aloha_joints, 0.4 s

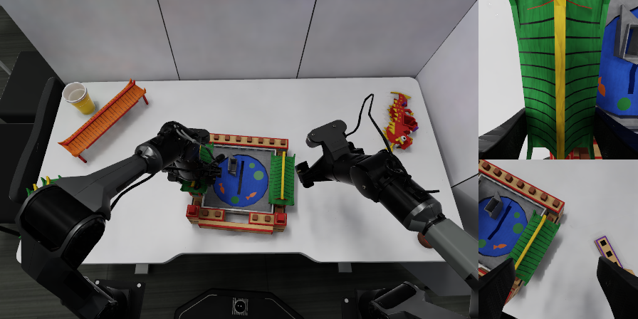R joints 28 76 -52 -3 39 3, 298 -166 204, 48 22 -85, 42 -91 0, 85. L joints -33 105 -69 1 57 -28, 293 125 98, 0 1 -100, -9 -100 -1, 66. Camera 2 -5 852, 42 2 -91, 1 -100 -2
[-0.580, 1.826, -1.211, 0.026, 0.999, -0.485, 0.66, 0.496, 1.327, -0.899, -0.060, 0.681, 0.056, 0.85]

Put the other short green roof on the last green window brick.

[-0.576, 1.845, -1.176, 0.020, 0.943, -0.485, 0.25, 0.496, 1.327, -0.899, -0.060, 0.681, 0.056, 0.86]
